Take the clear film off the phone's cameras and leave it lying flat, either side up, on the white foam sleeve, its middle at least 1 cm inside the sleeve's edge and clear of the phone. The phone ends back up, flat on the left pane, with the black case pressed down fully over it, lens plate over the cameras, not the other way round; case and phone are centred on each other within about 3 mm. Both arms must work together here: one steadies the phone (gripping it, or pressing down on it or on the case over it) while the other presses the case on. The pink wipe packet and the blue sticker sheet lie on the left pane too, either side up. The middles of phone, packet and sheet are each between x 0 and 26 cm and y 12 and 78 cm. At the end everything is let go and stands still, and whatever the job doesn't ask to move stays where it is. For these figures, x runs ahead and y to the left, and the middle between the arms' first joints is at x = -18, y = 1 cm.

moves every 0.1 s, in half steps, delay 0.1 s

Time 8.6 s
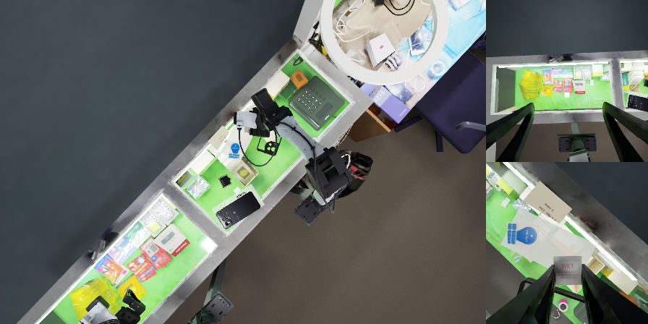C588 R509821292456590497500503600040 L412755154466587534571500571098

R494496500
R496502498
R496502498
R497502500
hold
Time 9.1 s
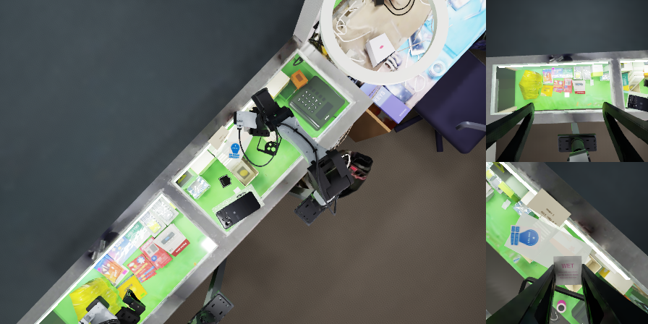C588 R509819292454589498499502600040 L412755154466587534571500571098

hold
R500504500
R500504500
R500504500
R500504500
R488496487
R476488474
R455486454
R439486440
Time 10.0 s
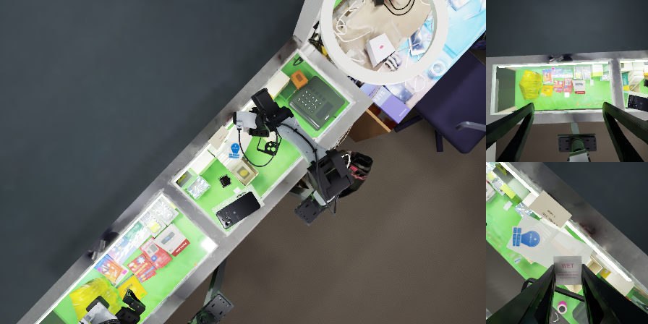C588 R507819290453588497499503600040 L412755154466587534571500571098

R433486434501502499490
R437486438504504499490
R440488444507506499490
R438490445508508500490
R455490463508510500490
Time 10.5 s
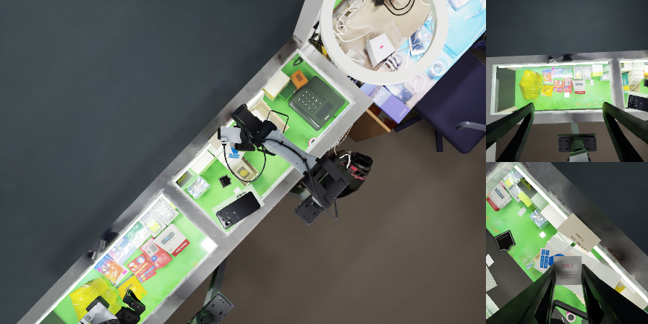C588 R494818276455589492493506600040 L412755154466587534571500571098

R453490464508510500490
R449490463510510502490
R435490451510508502490
R445490464508508503490
R442490470508510503490
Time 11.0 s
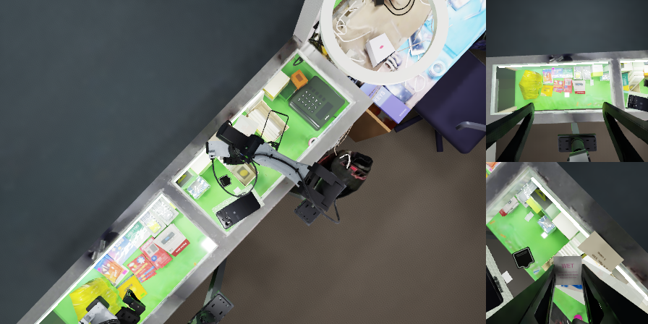C588 R485818264456589491492506600040 L412755154466587534571500571098

R438496468508510503490
R428500455507508502490
R441506462507506502490
R442508464506508500490
R439508464507510502490
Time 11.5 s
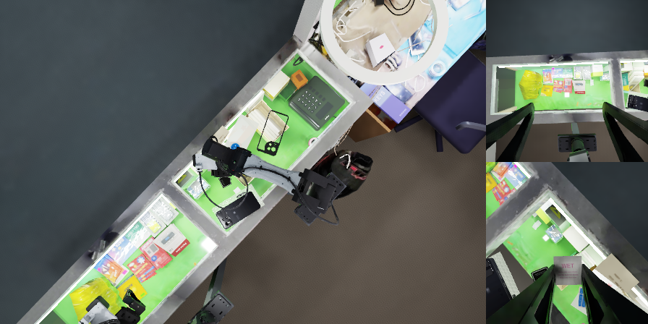C588 R475816255455589491491505599040 L412755154466587534571500571098

R427506451507508502490
R441508460507508502490
R442508464507508502490
R439508464507510502490
R428508452508508500490
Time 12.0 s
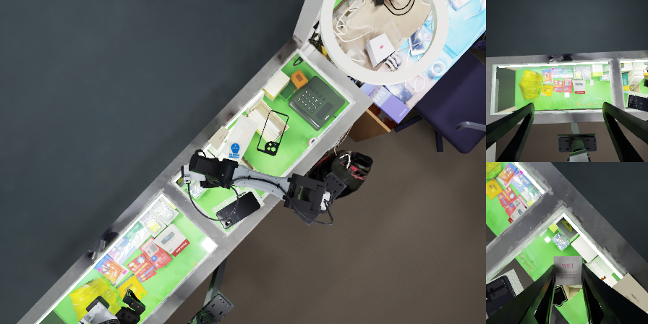C588 R465816245455589491491505599040 L412755154466587534571500571098

R444510457507508499490
R449512457506508497490
R452514457504510496490
R441516448506508495490
R458518455506508495490
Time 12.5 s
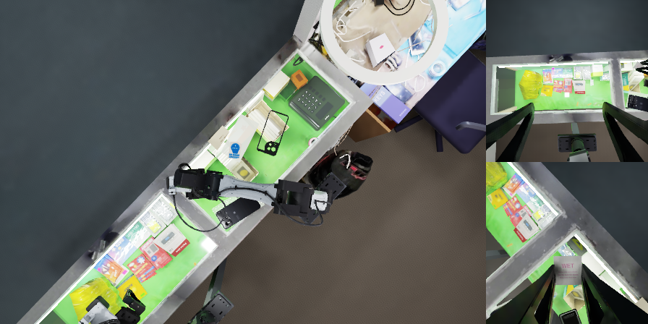C588 R452815235453588491490504599040 L412755154466587534571500571098

R459520453506508495490
R458522455506508495490
R443522447506508495490
R458522455506508495490
R462526453507508493490
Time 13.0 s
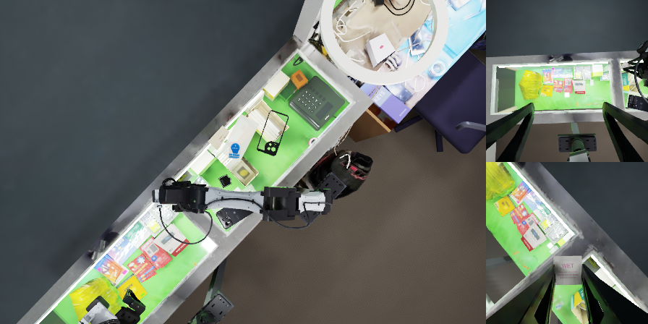C588 R440815224452587490489505599040 L412755154466587534571500571098

R459530453507508493490
R451530453509508495490
R458540452507506493490
R470546459507506493490
R476546468507508493490
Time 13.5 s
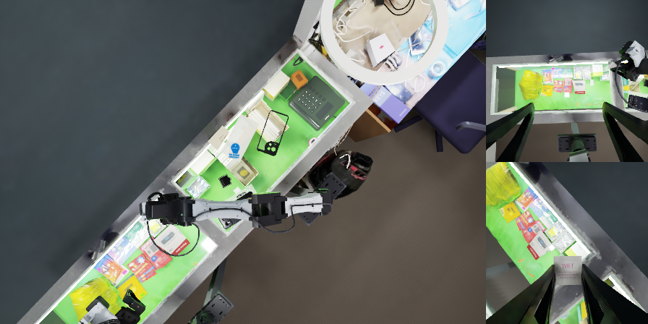C588 R430816214453587490488505599040 L412755154466587534571500571098

R484542480507508493490
R491542487509508495490
R497542491509508495490
R499544493507508496490
R496546493507506496490
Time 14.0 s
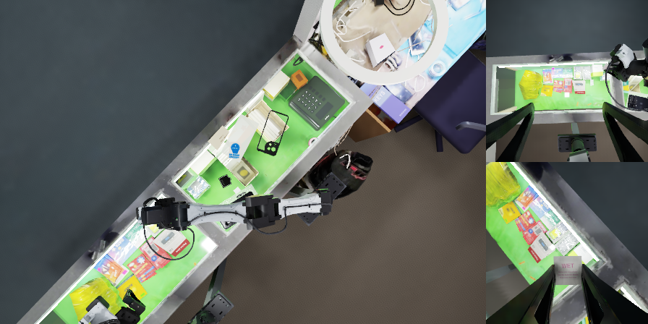C588 R428820211454588490488505599040 L412755154466587534571500571098

R496544493509506497490
R496546493507506499490
R495542494508506500490
R495544494507506502490
R497544494507506499490
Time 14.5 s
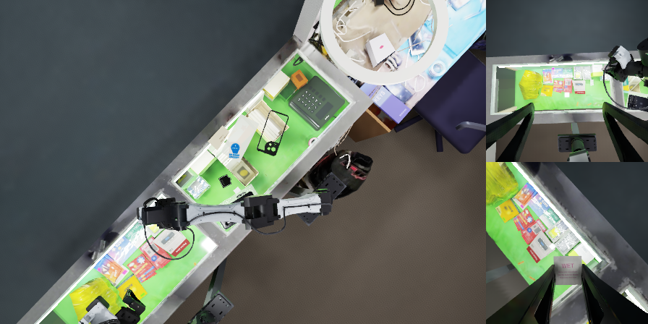C588 R427822211455589491489505599040 L412755154466587534571500571098

R497542494507506499490
R496536493507506499490
R496534496507506499490
R495534494508506500490
R495532494508506500490
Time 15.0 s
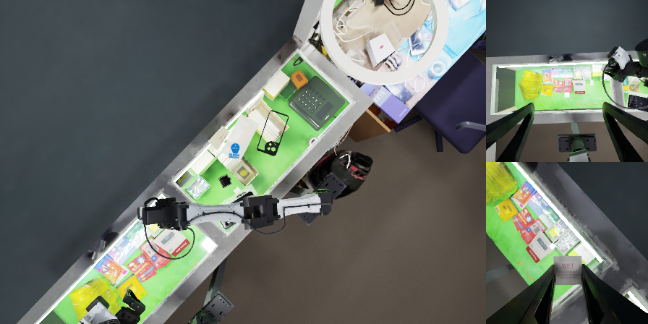C588 R428824211455589491489505599040 L412755154466587534571500571098

R497528494506504500490
R499520499
R501510504503502500514
R500504506501502501514
R501502504500500500511
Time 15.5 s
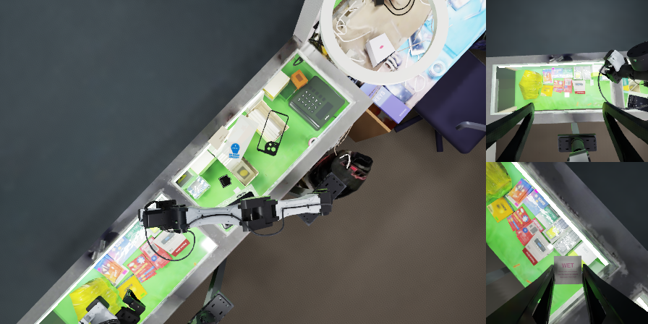C588 R427828210455589494491502600048 L412755154466587534571500571098

hold
R499492501
R499494501
R499494501
R499494501
R500494500
R499494499
R499494499
R499494499
R499494499
R499494499
R499494499
R499494499
R499494499
R499494499
R500496500
hold
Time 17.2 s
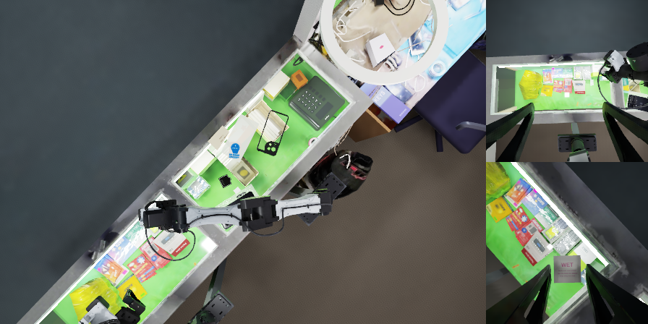C588 R427828210455589495491501600053 L412755154466587534571500571098

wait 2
R501478499
R501456499
R506442503500504500500
R512440508501506499500
R537452525500520497500
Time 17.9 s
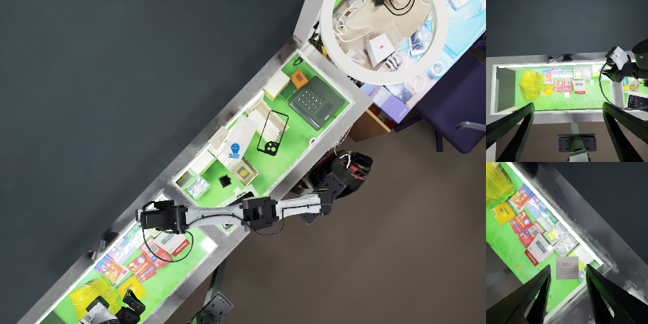C588 R426823210454589495491501600053 L412755154466587534571500571098

R552448542500536500500
R566446556500548503500
R560444570503558509500
R552452580504564513505
R552464585504566513505
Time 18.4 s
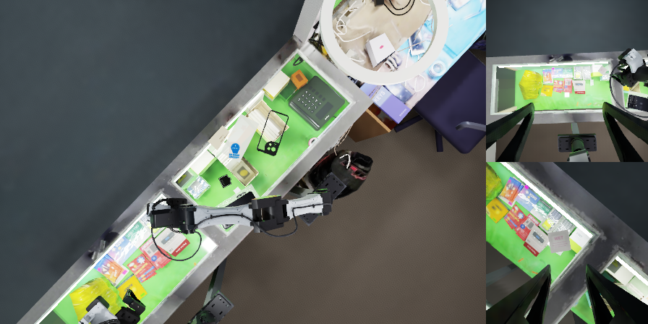C588 R439819215460592502508502600054 L412755154466587534571500571098

R555472586505566512500
R555472583505566512500
R555470583507566513500
R558470583507568513500
R562472584507568513500
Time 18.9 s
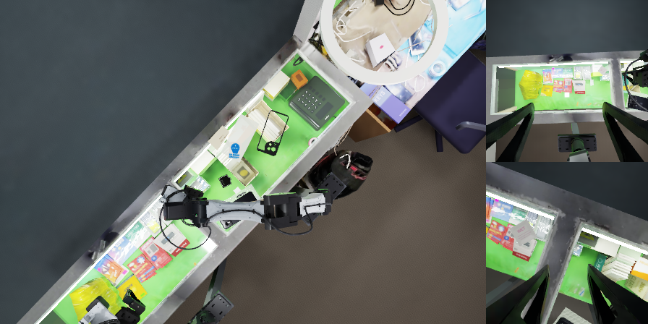C588 R451818227464592516541500591057 L412755154466587534571500571098

R565474585508568512500
R569478586507568510500
R570480585508566509500
R578482584508566506500
R582482582510566505500
